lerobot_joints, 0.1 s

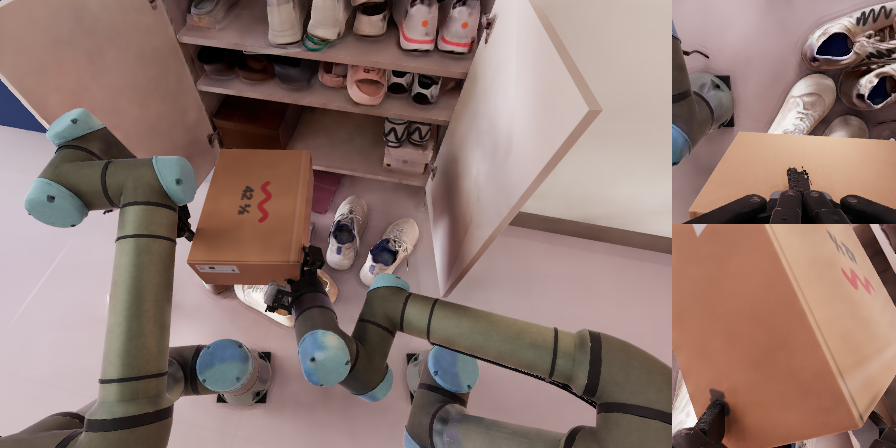R joints 157 -114 133 -153 -130 158, 197 94 345, 80 24 -56, 60 -39 70, 88. L joints -265 -116 100 -67 -108 97, 248 344 388, -10 -31 -95, 99 -2 -10, 0. Camera -139 7 1063, 53 0 -85, 1 -100 0
{"right_j1.pos": 157.1, "right_j2.pos": -113.8, "right_j3.pos": 133.0, "right_j4.pos": -153.2, "right_j5.pos": -129.8, "right_j6.pos": 157.6, "right_grip.pos": 100, "left_j1.pos": -265.0, "left_j2.pos": -116.0, "left_j3.pos": 100.5, "left_j4.pos": -66.7, "left_j5.pos": -107.6, "left_j6.pos": 96.7, "left_grip.pos": 0}

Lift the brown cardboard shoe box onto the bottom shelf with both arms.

{"right_j1.pos": 156.3, "right_j2.pos": -113.4, "right_j3.pos": 133.4, "right_j4.pos": -153.4, "right_j5.pos": -130.2, "right_j6.pos": 158.4, "right_grip.pos": 100, "left_j1.pos": -266.8, "left_j2.pos": -115.9, "left_j3.pos": 101.5, "left_j4.pos": -69.8, "left_j5.pos": -108.4, "left_j6.pos": 96.7, "left_grip.pos": 0}
